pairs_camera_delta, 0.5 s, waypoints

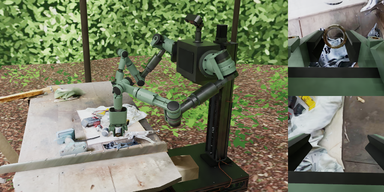R -228 -6 2310, -24 94 22, -37 -30 88, 75. L -152 221 1723, -5 76 64, 99 -4 13, 31. Camera 888, 0 -94 -34

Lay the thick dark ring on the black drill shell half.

R: position x=+1 y=+2 z=-2 | L: position x=-15 y=+51 z=-76 rotation rx=-0.3 ry=-1.9 rz=-1.3 grip=-11
